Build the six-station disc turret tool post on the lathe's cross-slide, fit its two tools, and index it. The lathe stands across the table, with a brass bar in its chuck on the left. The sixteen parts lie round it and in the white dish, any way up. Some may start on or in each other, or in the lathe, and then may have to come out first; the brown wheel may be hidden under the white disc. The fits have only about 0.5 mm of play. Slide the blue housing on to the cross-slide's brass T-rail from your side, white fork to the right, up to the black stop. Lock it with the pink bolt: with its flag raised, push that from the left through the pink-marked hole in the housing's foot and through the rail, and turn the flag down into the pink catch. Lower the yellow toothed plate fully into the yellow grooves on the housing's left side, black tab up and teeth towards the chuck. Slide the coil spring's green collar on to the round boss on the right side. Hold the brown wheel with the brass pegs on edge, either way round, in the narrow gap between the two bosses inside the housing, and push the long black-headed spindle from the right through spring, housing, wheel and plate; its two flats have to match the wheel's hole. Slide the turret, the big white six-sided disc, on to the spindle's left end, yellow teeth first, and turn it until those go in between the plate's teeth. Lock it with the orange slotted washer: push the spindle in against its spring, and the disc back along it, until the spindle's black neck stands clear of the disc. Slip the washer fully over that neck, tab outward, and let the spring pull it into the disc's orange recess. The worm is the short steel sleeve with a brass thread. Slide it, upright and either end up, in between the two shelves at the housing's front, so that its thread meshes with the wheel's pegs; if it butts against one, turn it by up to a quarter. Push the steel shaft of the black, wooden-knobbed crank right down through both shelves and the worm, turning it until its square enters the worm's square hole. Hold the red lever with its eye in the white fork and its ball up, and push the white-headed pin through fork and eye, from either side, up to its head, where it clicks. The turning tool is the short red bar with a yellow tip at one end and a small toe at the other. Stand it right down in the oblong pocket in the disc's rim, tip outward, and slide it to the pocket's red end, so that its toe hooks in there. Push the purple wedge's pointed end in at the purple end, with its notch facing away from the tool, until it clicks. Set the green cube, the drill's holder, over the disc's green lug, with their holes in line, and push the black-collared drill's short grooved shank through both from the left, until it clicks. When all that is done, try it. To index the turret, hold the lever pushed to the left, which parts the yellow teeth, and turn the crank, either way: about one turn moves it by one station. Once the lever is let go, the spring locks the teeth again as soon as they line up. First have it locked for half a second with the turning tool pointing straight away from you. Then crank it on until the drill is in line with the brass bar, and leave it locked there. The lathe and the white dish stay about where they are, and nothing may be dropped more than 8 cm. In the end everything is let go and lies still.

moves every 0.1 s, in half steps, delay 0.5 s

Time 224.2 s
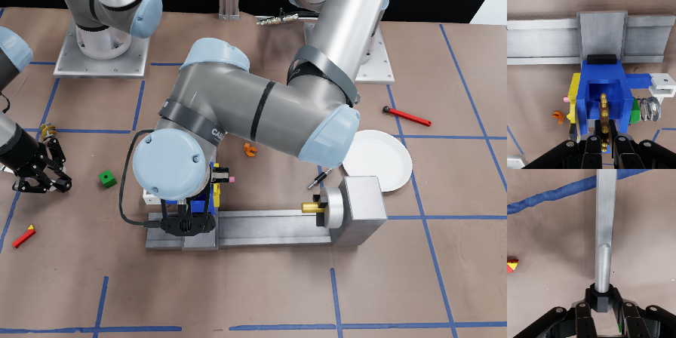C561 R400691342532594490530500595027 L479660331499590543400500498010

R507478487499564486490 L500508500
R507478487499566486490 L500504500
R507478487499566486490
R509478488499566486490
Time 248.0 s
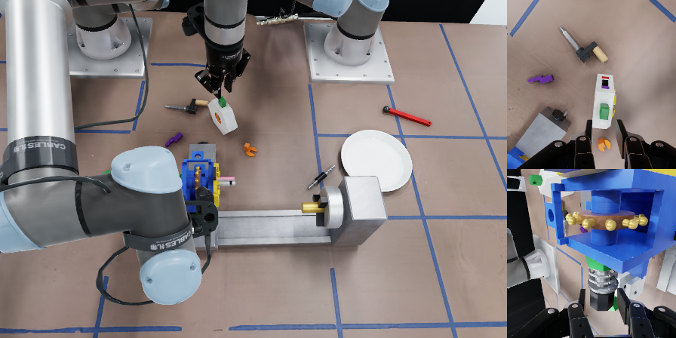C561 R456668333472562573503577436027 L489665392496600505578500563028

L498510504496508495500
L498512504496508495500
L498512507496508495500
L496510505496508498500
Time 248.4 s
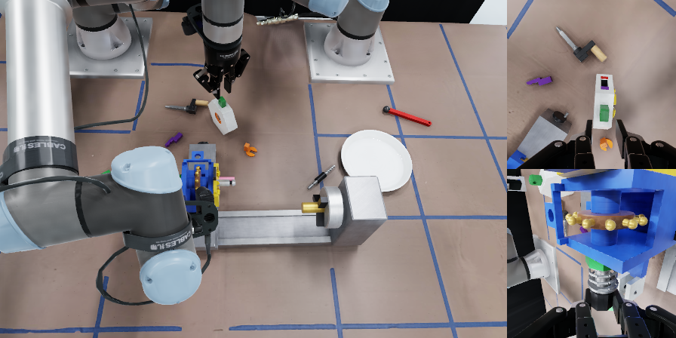C561 R456668333472562573503577436027 L489666392497600503580500560028

L498508504499506498500
L498506504
L500506503
L500506503
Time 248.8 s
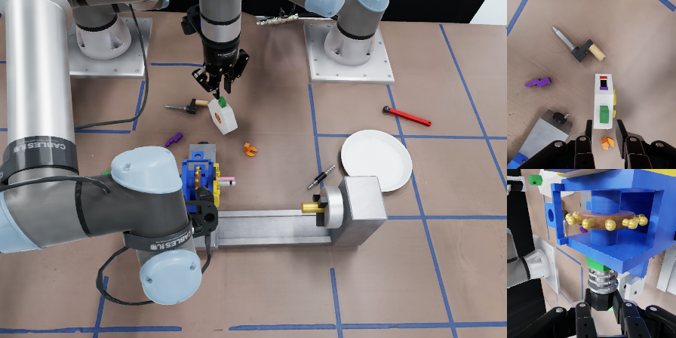C561 R456668333472562573503577436027 L489667392499600501582500557028

L498504501
hold
hold
hold
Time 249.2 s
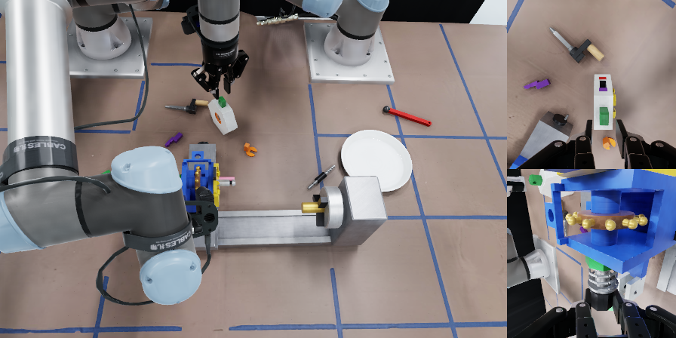C561 R456668333472562573503577436027 L489667393499600500583500555028

hold
hold
hold
hold
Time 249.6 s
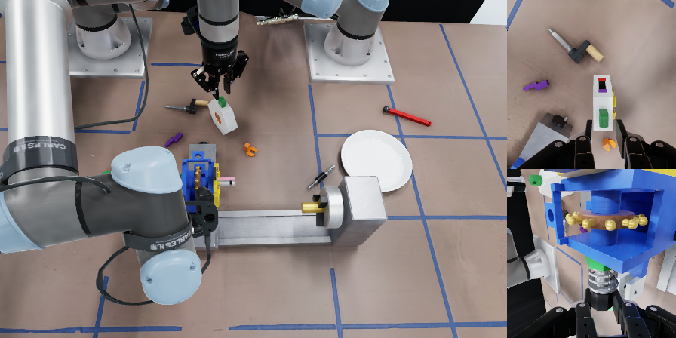C561 R456668333472562573503577436027 L489668393500600500584500555028

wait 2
R502500499490500500490 L503510500
R502500499483500501490 L503518500
R502500499476500498490 L503526500
R504500499473500498490 L504530502
R504500499476500498490 L503526500
R504500499477500500490 L503526500
R504500499477500500490 L501524502
R504500499479500499490 L501524502
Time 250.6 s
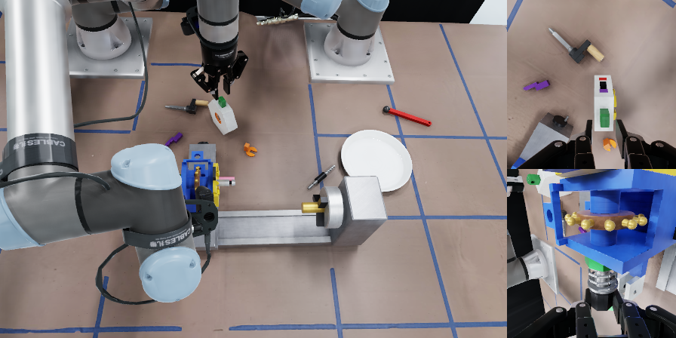C561 R456668333472564571502575433027 L488668393500600500583500555028

R503500500479500499490 L501524502
R502500499479500499490 L501522502
R502500499482500499490 L501520502
R502500499484500499490 L501518502
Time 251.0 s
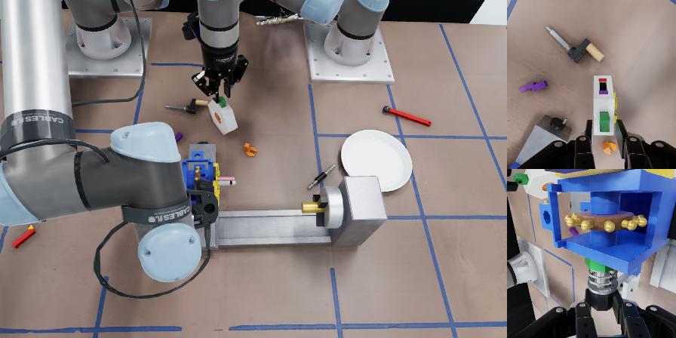C561 R456668333472571564503568426027 L489671393500600500583500555028

R504498499479500499490 L501516502
R507498500476500498490 L501516502
R509498498474500500490 L501514502
R510498500480500497490 L501510502500500500472
